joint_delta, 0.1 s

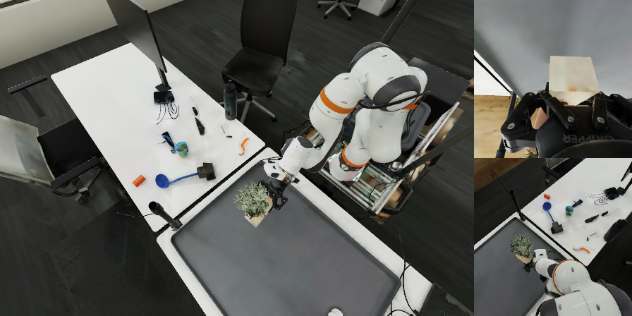R joints -41 13 5 -153 -56 210 18, 489 -135 106, 62 7 -78, -10 100 1, 69. Camera 771 -6 1002, -35 -38 -86, -74 67 0

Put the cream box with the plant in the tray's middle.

R543529516511544519445460
